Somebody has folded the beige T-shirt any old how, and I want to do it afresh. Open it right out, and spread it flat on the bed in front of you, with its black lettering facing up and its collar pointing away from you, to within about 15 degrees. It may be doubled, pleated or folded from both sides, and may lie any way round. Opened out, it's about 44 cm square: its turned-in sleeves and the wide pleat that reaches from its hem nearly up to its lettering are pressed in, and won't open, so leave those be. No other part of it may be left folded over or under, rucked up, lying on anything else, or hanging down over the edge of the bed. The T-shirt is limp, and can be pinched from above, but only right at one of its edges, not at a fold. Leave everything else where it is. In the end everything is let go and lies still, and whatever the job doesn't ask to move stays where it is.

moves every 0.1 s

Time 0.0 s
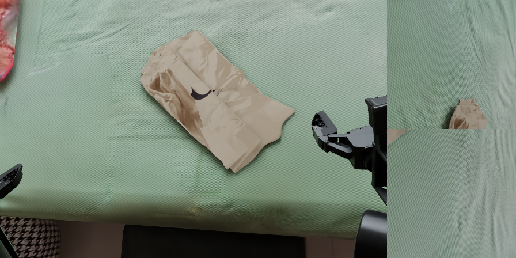C570 R539675312482559579598500522083e524625182 L347674291536557574591497459083e377620178

L513503503500496500463
L526507507500492500463
L548512510499488500467e532495483
L558514512499484500480e526487477
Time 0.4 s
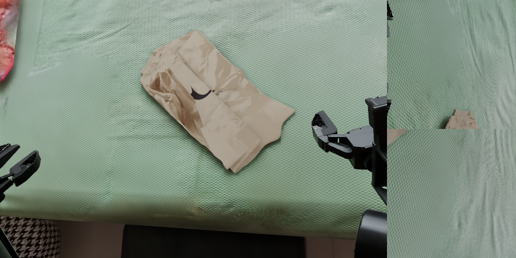C570 R539675312482559579598500522083e524625182 L355676295524558578596499471051e384620175

L568516510499484499495
L569517510498485498500
L570516511498485498500e507496494
L569515512499484498500e505502502
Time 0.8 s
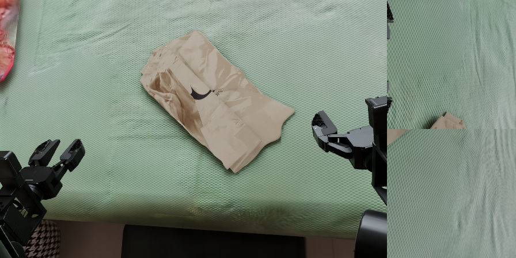C570 R539675312482559579598500522083e524625182 L378682301502559581600500497046e391616170

L570515512499485498500
L571515514499485498500
L570513516500485498500e509522529
L570514516500485498500e506526539
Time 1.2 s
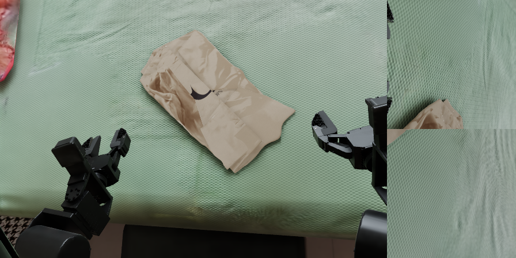C570 R539675312482559579598500522083e524625182 L405690306479560577596500527046e397623179

L569514517499485499500
L569513518499486499500
L565513518495487496500e508526571
L560516517491487494500e506521581
